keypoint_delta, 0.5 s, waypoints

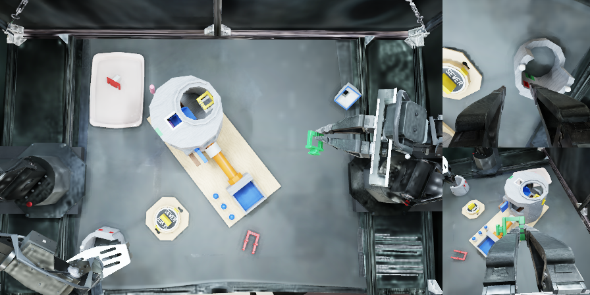R 186 499 72, -86 49 13, 16 2 99, 4. L -258 748 -177, 0 100 -1, -95 0 -30, 31. Camera 846, 2 99 10, 100 -2 0

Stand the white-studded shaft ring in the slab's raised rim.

R500500500501500505499500496 L499508499493500502502501504
